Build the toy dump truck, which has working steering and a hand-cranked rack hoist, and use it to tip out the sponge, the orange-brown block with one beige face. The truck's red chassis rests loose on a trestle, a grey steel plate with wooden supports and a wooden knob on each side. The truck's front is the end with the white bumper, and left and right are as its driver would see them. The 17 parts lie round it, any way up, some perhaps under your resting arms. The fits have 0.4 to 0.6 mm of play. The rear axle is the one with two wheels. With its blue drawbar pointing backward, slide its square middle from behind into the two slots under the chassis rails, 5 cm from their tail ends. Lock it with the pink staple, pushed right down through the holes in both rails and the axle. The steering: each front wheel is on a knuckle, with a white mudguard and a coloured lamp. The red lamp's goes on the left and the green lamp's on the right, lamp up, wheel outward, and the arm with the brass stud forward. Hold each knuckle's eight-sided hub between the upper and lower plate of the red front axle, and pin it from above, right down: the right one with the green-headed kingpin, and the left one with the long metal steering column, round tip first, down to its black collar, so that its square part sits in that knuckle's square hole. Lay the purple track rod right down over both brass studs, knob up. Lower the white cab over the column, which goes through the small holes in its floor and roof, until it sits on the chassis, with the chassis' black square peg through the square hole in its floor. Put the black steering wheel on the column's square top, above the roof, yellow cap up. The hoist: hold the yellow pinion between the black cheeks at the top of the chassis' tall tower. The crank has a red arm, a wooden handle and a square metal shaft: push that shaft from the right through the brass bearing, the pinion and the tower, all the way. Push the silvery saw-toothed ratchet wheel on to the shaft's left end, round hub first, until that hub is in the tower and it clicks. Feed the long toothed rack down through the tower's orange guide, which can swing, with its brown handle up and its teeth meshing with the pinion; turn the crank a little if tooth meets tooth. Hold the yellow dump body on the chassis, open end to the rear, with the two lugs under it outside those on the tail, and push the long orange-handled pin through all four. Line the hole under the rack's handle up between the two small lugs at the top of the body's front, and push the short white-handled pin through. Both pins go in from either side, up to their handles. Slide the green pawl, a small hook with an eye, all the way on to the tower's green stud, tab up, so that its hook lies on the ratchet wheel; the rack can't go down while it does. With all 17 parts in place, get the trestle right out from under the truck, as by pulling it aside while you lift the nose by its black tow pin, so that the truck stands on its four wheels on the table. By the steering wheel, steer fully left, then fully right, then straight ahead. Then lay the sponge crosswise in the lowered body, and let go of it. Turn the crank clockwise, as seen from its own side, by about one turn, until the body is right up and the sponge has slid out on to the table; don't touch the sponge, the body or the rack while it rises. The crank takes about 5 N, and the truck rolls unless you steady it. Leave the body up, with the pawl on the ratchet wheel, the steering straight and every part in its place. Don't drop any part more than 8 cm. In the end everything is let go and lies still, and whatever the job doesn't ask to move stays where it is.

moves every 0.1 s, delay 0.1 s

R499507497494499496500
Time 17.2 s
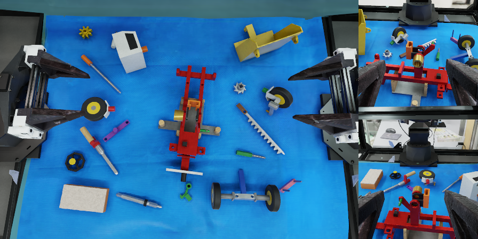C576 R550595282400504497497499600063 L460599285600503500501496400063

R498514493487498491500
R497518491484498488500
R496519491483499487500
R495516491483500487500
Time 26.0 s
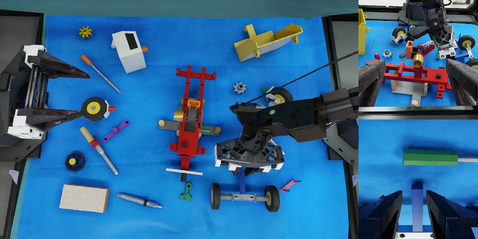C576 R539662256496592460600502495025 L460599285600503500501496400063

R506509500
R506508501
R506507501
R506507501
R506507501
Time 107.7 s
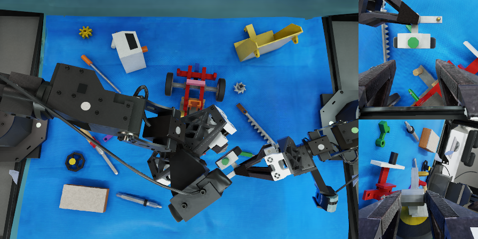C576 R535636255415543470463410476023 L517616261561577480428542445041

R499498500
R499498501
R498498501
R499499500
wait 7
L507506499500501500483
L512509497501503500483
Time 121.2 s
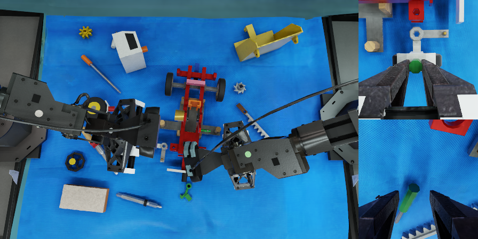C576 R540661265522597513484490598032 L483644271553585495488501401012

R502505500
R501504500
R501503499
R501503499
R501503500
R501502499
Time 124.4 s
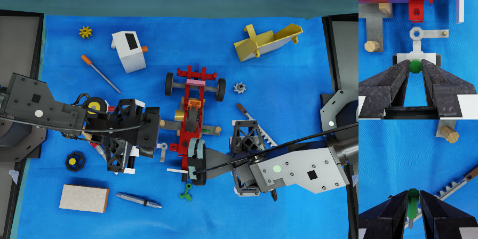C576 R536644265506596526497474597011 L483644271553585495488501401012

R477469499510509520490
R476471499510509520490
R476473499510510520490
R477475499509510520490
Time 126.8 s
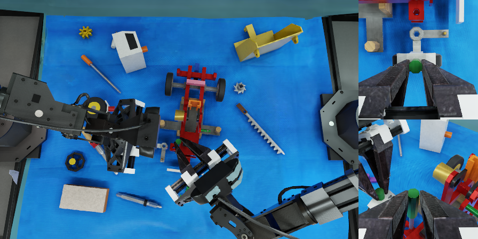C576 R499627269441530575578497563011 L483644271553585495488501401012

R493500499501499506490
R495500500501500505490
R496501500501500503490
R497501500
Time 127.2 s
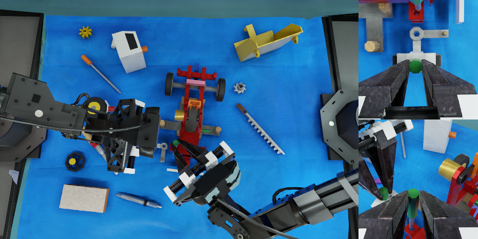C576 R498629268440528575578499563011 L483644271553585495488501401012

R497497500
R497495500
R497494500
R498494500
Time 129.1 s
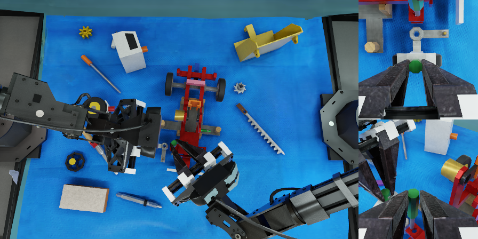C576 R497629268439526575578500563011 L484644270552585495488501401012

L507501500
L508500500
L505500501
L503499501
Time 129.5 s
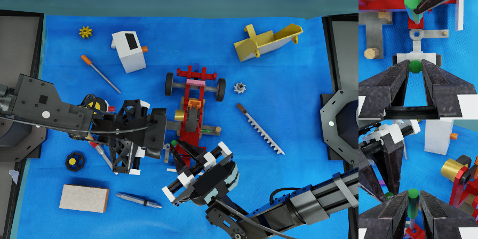C576 R497629268439526575578500563011 L486644270552585495488501401012

L502500501
L502500501
hold
L502500501
L501500502
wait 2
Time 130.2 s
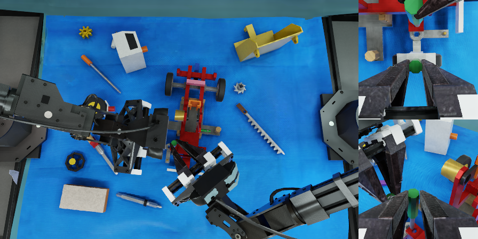C576 R497629268439526575578500563011 L486644270552585495488501401012

hold
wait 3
L503500499
L506500499
L505500500
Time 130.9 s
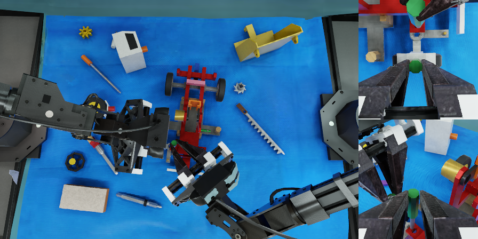C576 R497629268439526575578500563011 L487644270552585495489501401012

L505499500
L506500499
L504500499
L502499499
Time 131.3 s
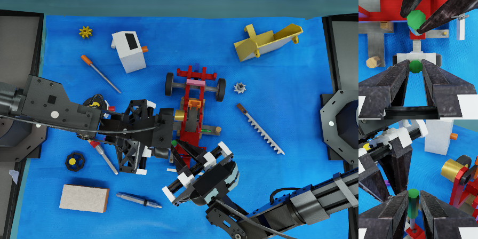C576 R497629268439526575578500563011 L489644270552585495488501401012

hold
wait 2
R500502501499504497490 L501499499500500501490
R499504503499507494490 L501499497
R499504503499506495490 L500500498
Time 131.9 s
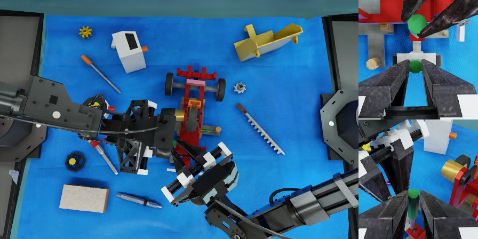C576 R497628268441528576579500561011 L489644270552585495489501401012

R500508503500504497490 L499500498
R501508501 L500499498
R501509501 L500499498
R500508501 L500500498
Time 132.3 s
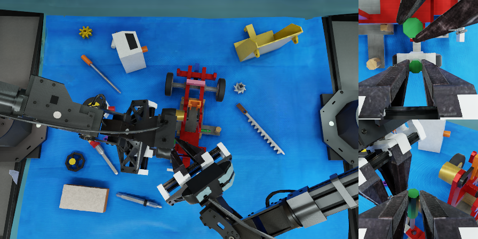C576 R497627269445530578582500558011 L490644270551586495489501401012

R500508500
R500505501
R501504500
hold
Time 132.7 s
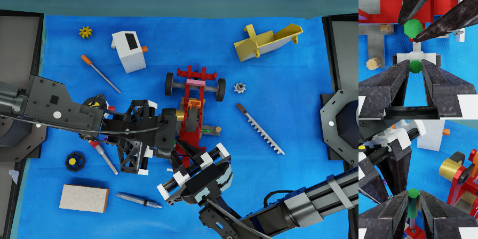C576 R497629269445530578582498558011 L490644270551586495489501401012

hold
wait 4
R500501500501501499490
R501503498
R501504499
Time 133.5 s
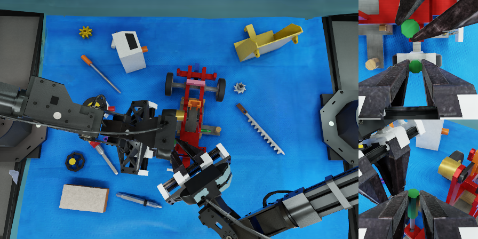C576 R497630269446530579582497557011 L490644270551586495488501401012

R500503499
R499504499
R499505499
R500508499
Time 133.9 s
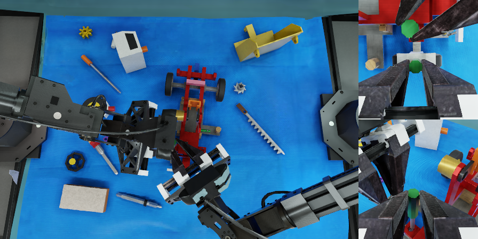C576 R497631269447529579582496557011 L490644270551586495488501401012

R500509499
R501508500
R500509500
R501509500
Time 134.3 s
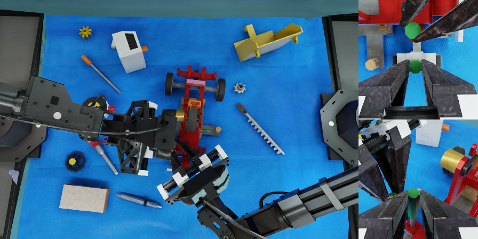C576 R497633269447529579582496557011 L490644270551586495488501401012

R501508501
R501509501
R501509501
R500509501
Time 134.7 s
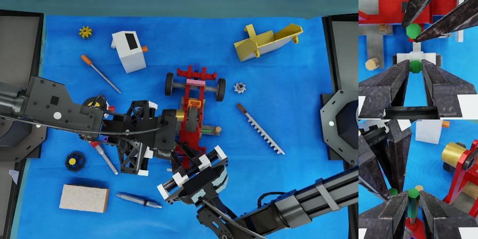C576 R497635269447529579582496557011 L490644270551586495488501401012

R501509501
R500510501
R501509501
R501508501
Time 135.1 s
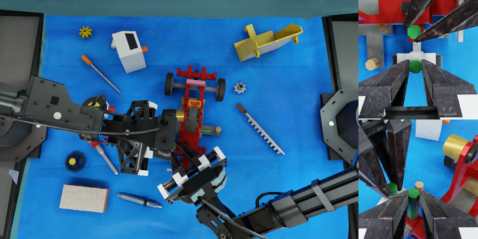C576 R497638269447530579582496556011 L490644270551586495488501401012

R501509501
R501509501
R501506501
R500504501
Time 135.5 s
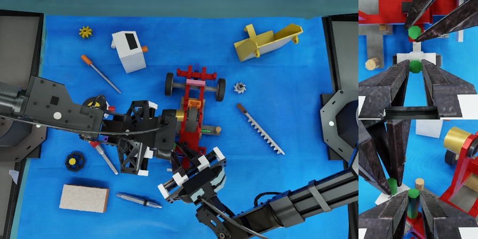C576 R497640269447529579582497556011 L490644270551586495488501401012

R501503501
R501503501
R501502501
R501502501
hold
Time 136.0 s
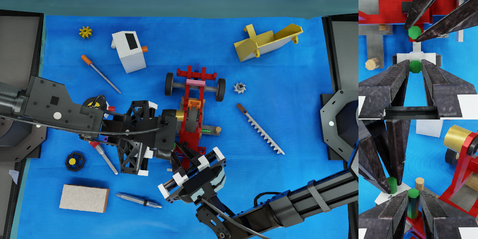C576 R497640269447529579582497557011 L490644270551586495488501401012

hold
R501501502
R500501501500501500514 L499499500499501500514
R501502502500501499512 L499499500499501500512
R501501501500501499509 L500500501500500500509
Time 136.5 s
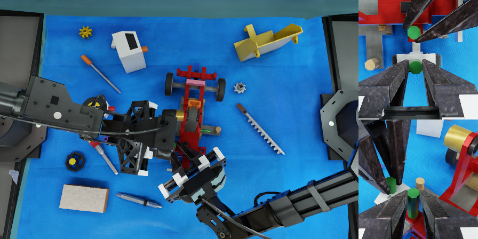C576 R497641269446529579582497557017 L490644269551586494488500401018

L500500502
hold
hold
hold
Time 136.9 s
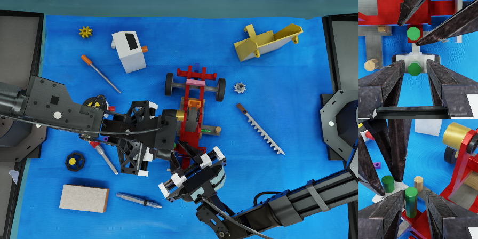C576 R497641269447530580583496556021 L490644269552586494488500401023

hold
R501498495 L494490501
R503497492 L488480501
R504496489 L485478499503506500500
R505495485 L484484496506512501500
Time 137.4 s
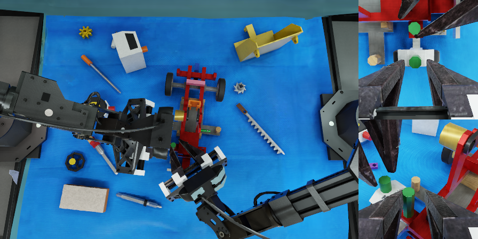C576 R498641269448529580583496555021 L488639270552585494487501401023

R513486482499498501500 L487494493508516501500
R521476480499497502500 L490500491508517501500
R521473481499497502500 L492503492506514501500
R522469488498496503500 L493503492506512501500
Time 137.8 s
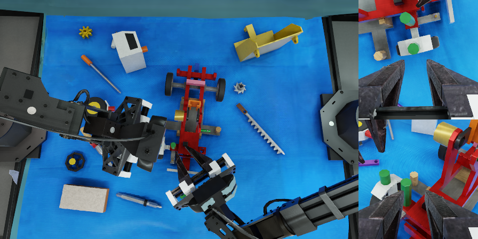C576 R502637265447529580583496556021 L484637269550586493470510405023

R523466495497496503500 L493504493506512501500
R525461498497496504500 L493504491506513501500
R518473497498496503500 L494503493504509501500
R515473502495497498500 L494503493505512501500
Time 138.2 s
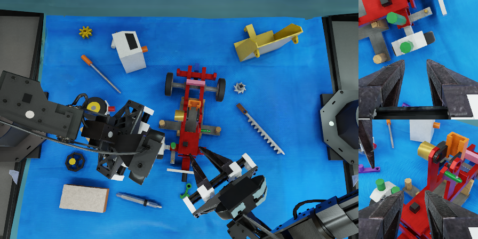C576 R509626263444530577581501559021 L483637268549587492458516411023

R513469507492498494500 L492504492508516501500
R510473507493499495500 L493503493506513500500
R500485511492500491505 L492504491506514500500
R492495513492500485505 L492504491508517500500
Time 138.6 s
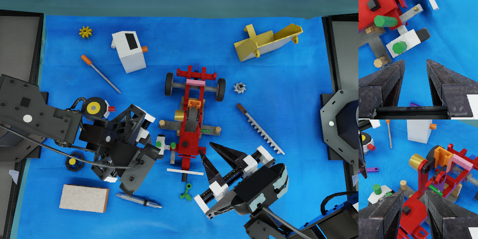C576 R513618265444539573579499561022 L482638266548588492445522420023

R485496516489499483510 L492505490509519501500
R482495515488498484507 L492505489509520501500
R481495515487496485509 L491506490509520501500
R480495514486494486506 L491506490509521501500
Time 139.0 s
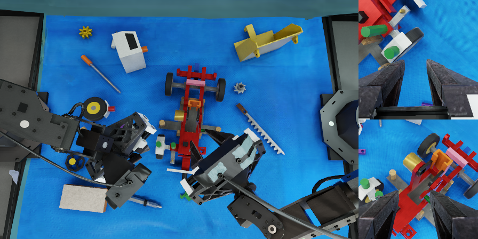C576 R508618271455558568577486563033 L480639264546588491428531437023

R478495514486491487510 L490506490509520501500
R477495514485489489507 L490506490509520501500
R476496515486488491509 L490506489509521501507
R476497516486486492506 L491505489509521500507
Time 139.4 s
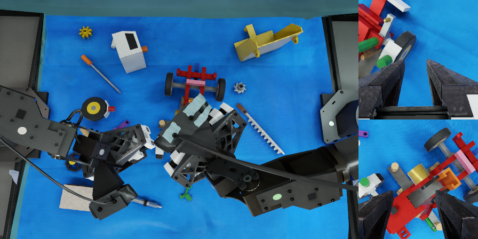C576 R502618276462576552565482574045 L478640262543590490415536461024

R473499515487484494509 L491505490509520500505
R471504516487484495506 L491505490509520500500
R468508515488483497507 L490505490509520501505
R465511515488482498505 L490505491509520501500
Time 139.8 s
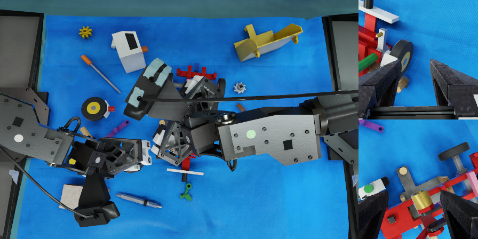C576 R494619283462587532547488587055 L477641259541590489409540488031

R463514514490482500506 L490506491508520501506
R462516514491483502500 L491505491507519500500
R471511509493488503500 L492505493505513501500
R471512508493489505500 L493504493505512501500
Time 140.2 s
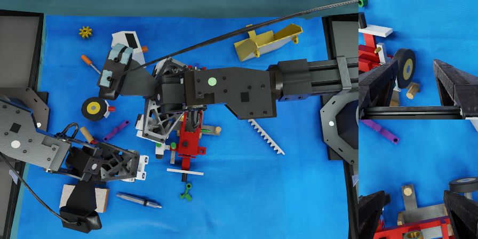C576 R483625288461591514526496597061 L475642257539591489409540513037

R467514507493488506500 L492505493506514501500
R466515507494488506500 L492505493506514501500
R466516510495490506500 L493505493505513501506
R466519508496490507500 L492506494505513501506
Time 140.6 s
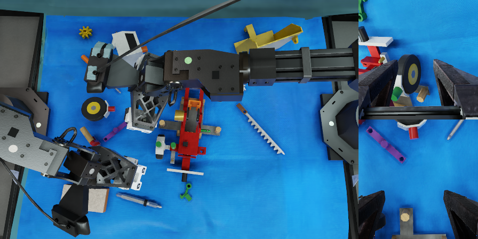C576 R474632291457590502510503599061 L474642256538592489413540530038

R464521507496490507500 L492506494505513501500
R474511504496494506500 L493506495504509501500
R482505501497498505500 L493506493505512501500
R485501499498499504500 L491506492507517501500
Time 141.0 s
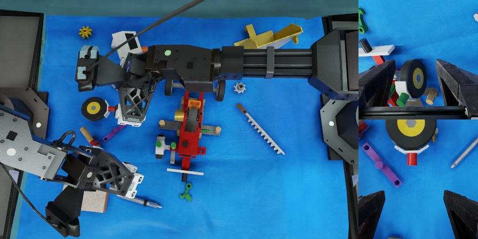C576 R466641294454589494500507600061 L473642254537592489418538543042

R486503496499499504500 L490508491508520501508
R488503495499500503500 L489509491508521501508
R490498495499500503500 L489508492508521501506
R492494496499500504500 L490508492509520501500
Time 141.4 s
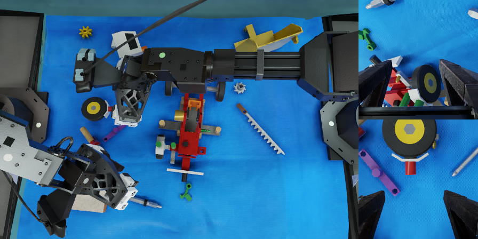C576 R464644294454588493499507600061 L472643252536593489432534565050

R494492496499500503500 L490508491509520501505
R494492496499500503500 L490508491508521501500
R495492497499500503500 L490509491508521502505
R495493496499500503500 L489511492509520502500
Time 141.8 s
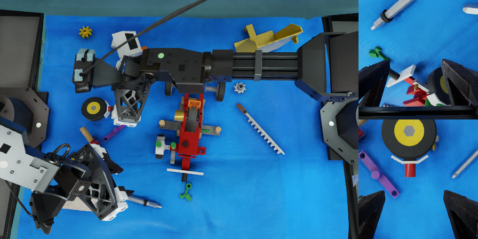C576 R463644294453588493499507600061 L470643249535593489452527583055

R495493496 L488511492509520502500
R497494496 L488511492509521502500
R498496497 L488512493509521502505
R499496497 L489512493509521502505
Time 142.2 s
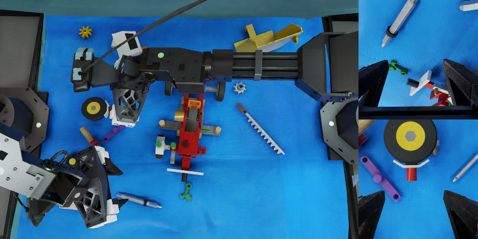C576 R462643294452587493499508600061 L469644246533594490475519595058

R499497499 L489512493509521502500
L488512493509521502500
R500498500 L488512493509521502500
R500498500 L488512493509521502500
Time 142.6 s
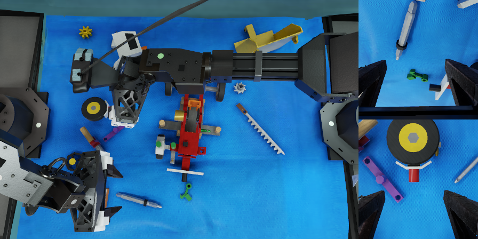C576 R462643293451587492499508600061 L467645243532594490500510599061

L490512494508519502500
L490515495507516503500
L492514496506512503500
L494514498504506503500
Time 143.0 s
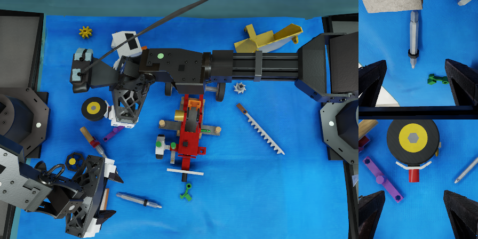C576 R462643293451587492499508600061 L466647241530595491521502598061

L497514499502503502500
L498513499502502502500
L496512501502501502500
L495510501502501502500
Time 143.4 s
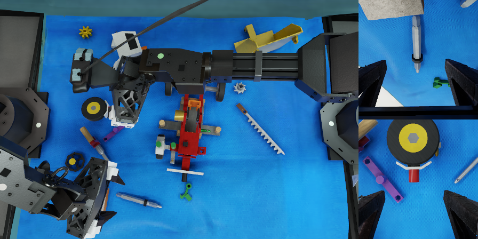C576 R462643293451587492499508600061 L466649240530595491525501597061

L495509501502501502500
L495508501502501503500
L494508501502500503500
L494508501
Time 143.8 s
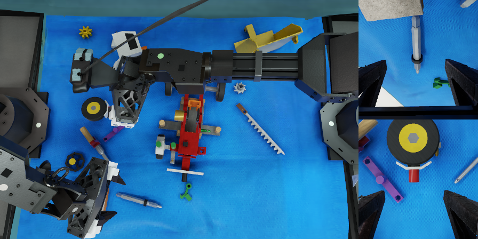C576 R462643293451587492499508600061 L466649240530595492525501597061

L496506501
L497504500
L498503500
hold
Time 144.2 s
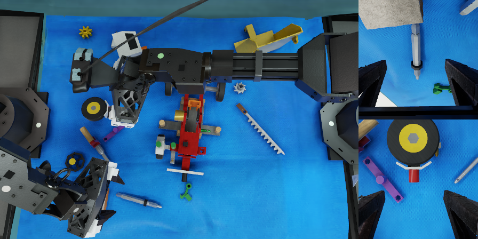C576 R462643293451587492499508600061 L465651240528596493525500597061

hold
hold
hold
R496508500499500500463 L502509500500501500461
R493514500498499500463 L504516500499501500461
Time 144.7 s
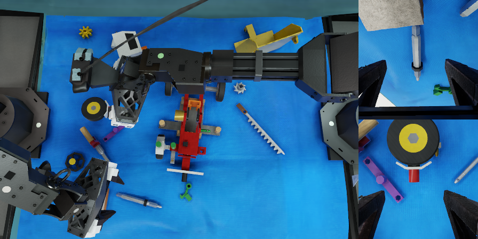C576 R462643293451587492499508600055 L465652240528596493525500597055

R491517501498499500476 L506517499499501500474
R493518503499499499495 L505512500500500500493
R493519503 L505510502
R493518502 L506509502
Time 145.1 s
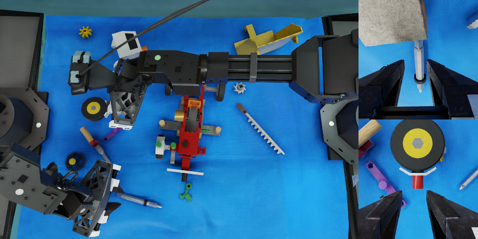C576 R460645292450586490497510599025 L466657239527596493527500596023

R494519502 L506508502
R494517501 L506507502
R495517501 L506506502
R495516501 L506506502
